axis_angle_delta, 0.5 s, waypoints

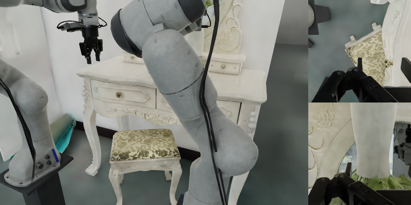R 632 -110 1055, 97 3 -24, -3 100 0, 88. L 330 291 849, 0 0 -100, 100 0 0, 63. Camera -506 -416 1098, 83 38 -41, 41 -91 0

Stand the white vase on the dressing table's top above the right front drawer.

right position: 7.7 -0.1 -1.7; rotation: 0.40 -0.88 0.27 0.5; gripper: 8.7
left position: 0.0 0.0 0.0; rotation: 0.26 0.96 0.01 0.1; gripper: 6.3
